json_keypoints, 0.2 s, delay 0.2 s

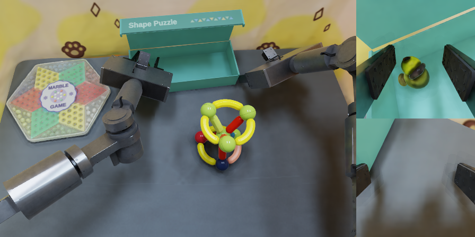R 717 -265 30, 47 24 -85, 47 -88 1, 94. L 750 55 48, 85 -7 -52, -20 -96 -21, 52. Camera 285 -43 647, 41 1 -91, 1 -100 -1
{"right": {"points": [660.6, -293.6, 132.3, 690.5, -214.4, 30.0, 743.7, -314.9, 31.0]}, "left": {"points": [648.0, 63.1, 109.7, 743.2, 20.9, 40.2, 757.8, 89.4, 55.5]}}

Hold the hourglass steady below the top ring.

{"right": {"points": [658.4, -290.4, 130.8, 687.4, -210.8, 28.6, 741.2, -311.1, 29.0]}, "left": {"points": [620.5, 60.5, 144.1, 715.7, 17.8, 74.6, 730.4, 86.5, 89.8]}}
